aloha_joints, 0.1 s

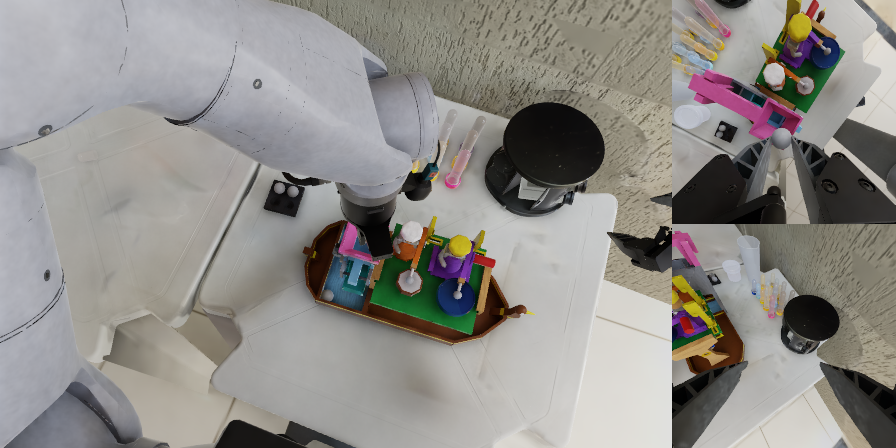R joints 40 -28 -69 -89 72 7 32, 498 -303 288, 45 42 -79, 81 -56 16, 82. L joints -52 -85 61 -110 -132 40 -10, 339 61 297, 0 -1 -100, -85 -53 0, 21. Camera 100 12 897, 37 13 -92, 34 -94 0
[-0.908, -1.479, 1.066, -1.925, -2.306, 0.707, -0.182, 0.26, 0.697, -0.497, -1.203, -1.547, 1.260, 0.124, 0.563, 1.00]

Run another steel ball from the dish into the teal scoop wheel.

[-0.886, -1.487, 1.073, -1.921, -2.311, 0.694, -0.169, 0.00, 0.697, -0.497, -1.203, -1.547, 1.260, 0.124, 0.563, 1.00]
